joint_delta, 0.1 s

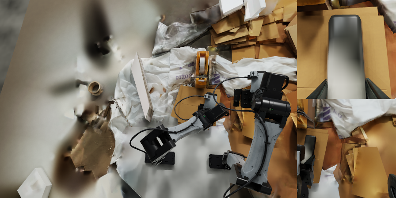R joints -13 76 99 -85 -6 -12, 267 -233 332, 47 1 -89, 0 -100 0, 98. L joints -55 99 58 -22 -26 -41, 283 -89 88, 59 -9 -80, -15 -99 1, 40. Camera 7 -14 1122, 29 24 -93, 7 -97 -23

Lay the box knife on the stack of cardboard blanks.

L497520496510498503460
